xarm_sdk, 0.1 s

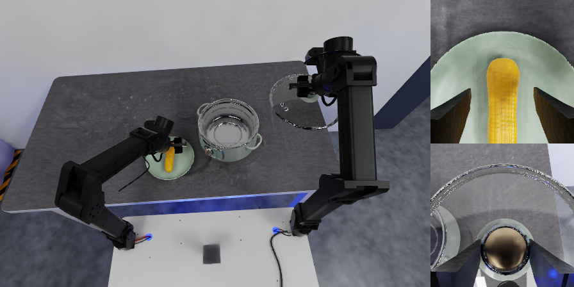R 346 -336 333, 56 -6 -83, -10 -100 1, 46. L 334 159 61, 41 -5 -91, -5 -100 3, 61. Camera -145 -16 885, 51 -2 -86, -7 -100 -2
right.set_servo_cartesian([345.5, -336.0, 332.7, 179.4, -34.0, -5.3])
right.set_gripper_position(441)
left.set_servo_cartesian([333.6, 159.1, 61.1, 178.1, -24.5, -2.0])
left.set_gripper_position(594)

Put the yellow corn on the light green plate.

right.set_servo_cartesian([349.2, -315.4, 330.7, 179.8, -34.0, -2.6])
right.set_gripper_position(0)
left.set_servo_cartesian([328.8, 169.6, 94.4, 178.4, -23.7, -2.2])
left.set_gripper_position(604)
